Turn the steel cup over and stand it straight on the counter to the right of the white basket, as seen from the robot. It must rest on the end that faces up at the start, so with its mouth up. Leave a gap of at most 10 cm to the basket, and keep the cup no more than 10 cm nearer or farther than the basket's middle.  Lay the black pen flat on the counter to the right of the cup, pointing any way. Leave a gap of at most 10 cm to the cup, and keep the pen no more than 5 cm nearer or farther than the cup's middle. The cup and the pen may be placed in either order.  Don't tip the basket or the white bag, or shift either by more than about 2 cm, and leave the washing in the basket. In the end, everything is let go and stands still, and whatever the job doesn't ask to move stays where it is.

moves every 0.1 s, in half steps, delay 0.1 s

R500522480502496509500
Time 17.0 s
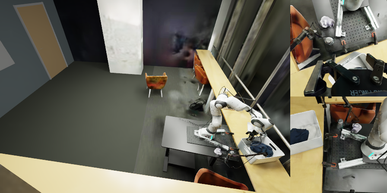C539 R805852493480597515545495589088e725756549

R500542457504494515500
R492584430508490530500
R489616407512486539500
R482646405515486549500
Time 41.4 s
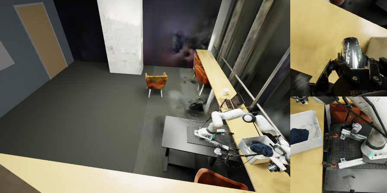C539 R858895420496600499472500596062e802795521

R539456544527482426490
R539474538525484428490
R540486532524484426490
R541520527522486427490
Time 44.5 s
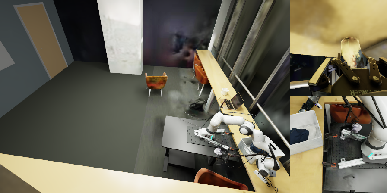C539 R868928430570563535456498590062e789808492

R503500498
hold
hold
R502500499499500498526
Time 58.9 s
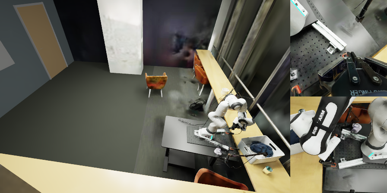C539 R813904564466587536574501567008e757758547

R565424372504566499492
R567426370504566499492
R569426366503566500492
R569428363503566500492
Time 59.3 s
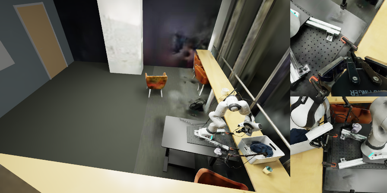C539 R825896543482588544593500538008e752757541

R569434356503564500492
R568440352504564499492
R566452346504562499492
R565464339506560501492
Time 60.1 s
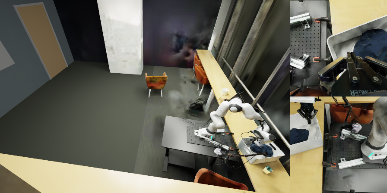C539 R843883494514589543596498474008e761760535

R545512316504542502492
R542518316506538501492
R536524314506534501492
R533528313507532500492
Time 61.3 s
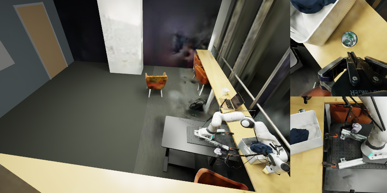C539 R853904418532590530568500426008e792799502

R540628431502516493492
R538612448501514494492
R532580460500510493492
R529554465500508493492
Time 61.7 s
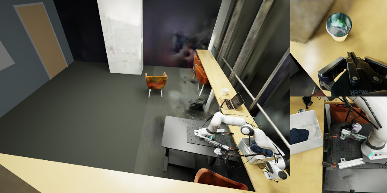C539 R856926411533590529562502421008e794817493

R522528470500506490492
R518512471500506490492
R512502473500504490492
R510498474500504490492
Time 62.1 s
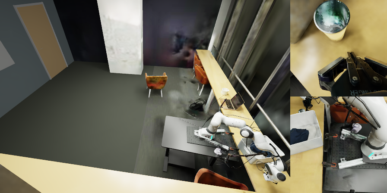C539 R858934410533590528561502420008e794824491

R510496477500504490492
R509496478500504490492
R508494481500504490492
R508494481500504490492
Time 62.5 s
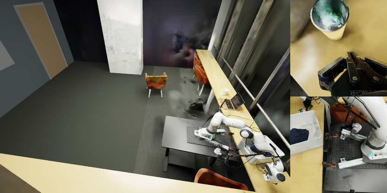C539 R859936409533590527560502420008e794826491

R508490481500504490492
R507488480501502492492
R507488480501502492492
R505488481501502492492
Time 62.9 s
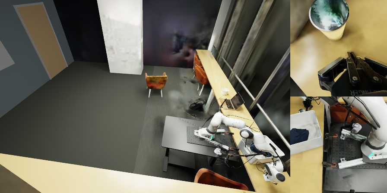C539 R859936409534590527560502420008e794826491

R504488482501502492492
R505488484501502492492
R505488484501502492492
R505488484501502492492
R505488484501502492492
R505488484501502492492
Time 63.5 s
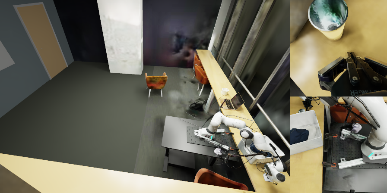C539 R859936409534590527560501420008e794827490

R503488485501502492492
R503492490502502493492
R500494497
R502498503
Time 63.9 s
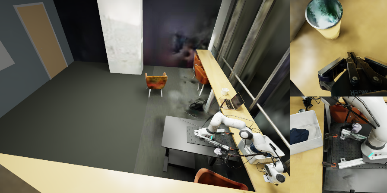C539 R859935406537589526559500419008e792827489

R504498505
R504498505
R501498504
R501496504
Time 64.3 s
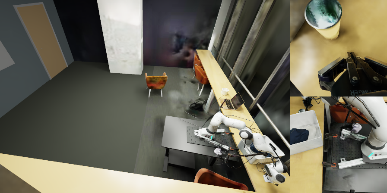C539 R860935406537589526558500419008e792827489

R500496503
R500496503
R500496503
R501496504
R501498504
R501498504
R501498504
R501498504502498499516
R501498504502498499516
R500498503500498500515
R498498501500498500507
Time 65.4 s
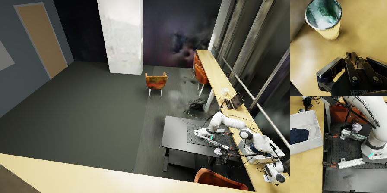C539 R860935407538589527559500419020e792827489

hold
hold
hold
hold
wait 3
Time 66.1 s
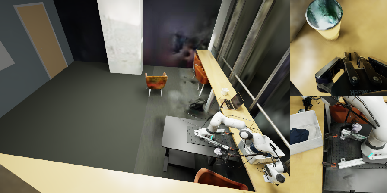C539 R860935407538589527559500419024e792827489

R496476501
R494452499
R490418500
R488388501
R485380507501500502505
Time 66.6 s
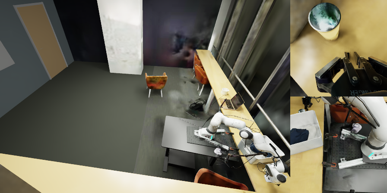C539 R860930405538588527560499420024e792825489

R478386514502502503505
R476406521502502506505
R476422524502504506500
R480442526503504508500
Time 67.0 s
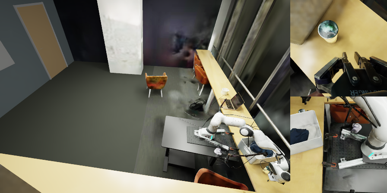C539 R860913403540588527561497421029e790817490

R480454526503504508500
R481472525503504508500
R483484523503504508500
R484492522503504508500
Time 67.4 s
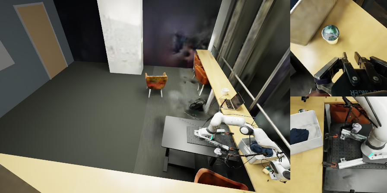C539 R859907404540588527561497421029e790812491

R486496521503504508500
R486496521502504506500
R486494518500504507500
R486494518500504507500
R488492517500504507500
R488492517500504507500
R488492517500504507500
R487492515500506507500
R487492515502506506500
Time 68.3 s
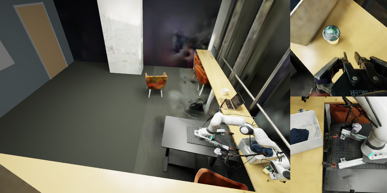C539 R859907404539588528561498421029e790812491

R488494514501504504500
R487498513501504504500
R487502513501504504500
R489502511501504504500
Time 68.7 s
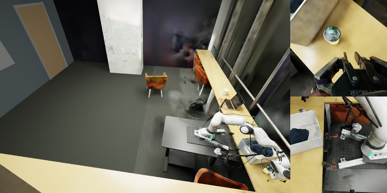C539 R858906405539588528561498420029e790811492

R489502511501504504500
R489502511
R489502511
R490502510
R489500509
R489500509
R489500509
R489500509
R489502509
R492500509
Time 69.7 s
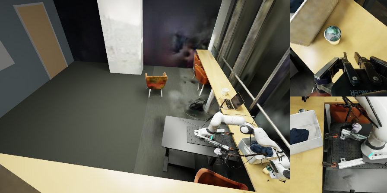C539 R858906405538588528560499420029e790810492

R496500505
R497500502
hold
hold
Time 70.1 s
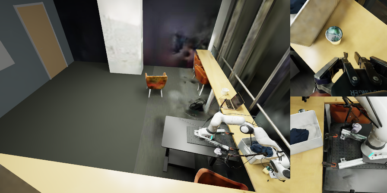C539 R857906406538588528560500420029e790809493

hold
hold
hold
hold
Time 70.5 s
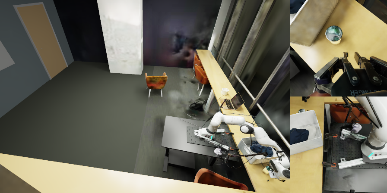C539 R857906406538588528560500420029e790809493

hold
hold
hold
hold
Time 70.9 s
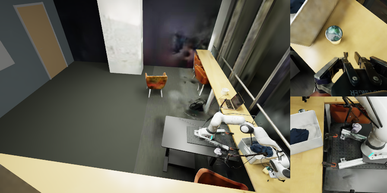C539 R857906406537589527559500419029e790808493

hold
hold
hold
hold
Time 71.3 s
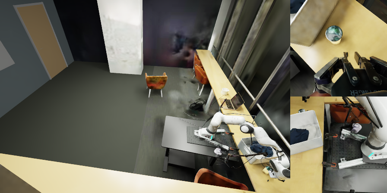C539 R857906406537589527559500419029e790808493

hold
hold
hold
hold
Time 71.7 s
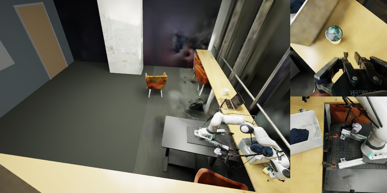C539 R857906406537589527559500419029e790808493

hold
hold
hold
hold
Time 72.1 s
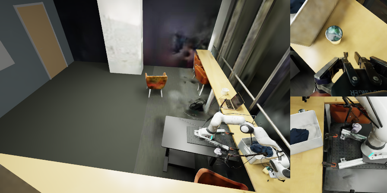C539 R857906406538589527559500419029e790808493

done
